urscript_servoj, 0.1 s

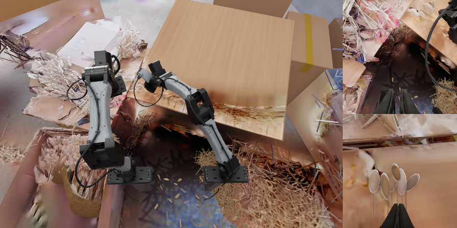R joints 35 148 126 -27 -15 -26, 507 176 549, 37 57 -73, 89 -43 12, 2. L joints 7 82 93 -78 0 -13, 305 270 767, 39 5 -92, 32 -94 9, 9. Camera -177 44 1455, 47 -1 -88, -1 -100 1
servoj([0.6096, 2.5778, 2.1994, -0.4766, -0.2631, -0.4600]) # right
rq_move(251) # right
servoj([0.1267, 1.4328, 1.6284, -1.3604, -0.0041, -0.2234]) # left
rq_move(233) # left

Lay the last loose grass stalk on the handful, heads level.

servoj([0.6086, 2.6186, 2.2019, -0.4712, -0.2993, -0.4753]) # right
rq_move(255) # right
rq_move(235) # left
